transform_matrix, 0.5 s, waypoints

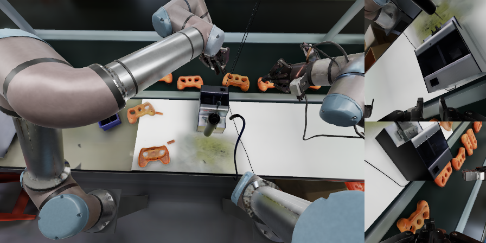R 505 -308 229, 47 47 -74, 53 52 67, 2. L 550 -135 213, -38 -49 -79, 37 70 -61, 26. Camera 78 -3 757, 40 3 -92, 4 -100 -2
right matrix: -0.706 0.528 0.471 0.505 0.708 0.524 0.473 -0.308 0.003 0.668 -0.744 0.229; gripper: 0.002
left matrix: -0.850 0.368 -0.377 0.550 0.520 0.700 -0.489 -0.135 0.084 -0.612 -0.787 0.213; gripper: 0.026

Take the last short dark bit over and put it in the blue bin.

right matrix: -0.707 0.528 0.471 0.505 0.707 0.524 0.474 -0.308 0.004 0.668 -0.744 0.229; gripper: 0.000
left matrix: -0.709 0.469 -0.528 0.504 0.706 0.477 -0.524 -0.267 0.006 -0.744 -0.668 0.241
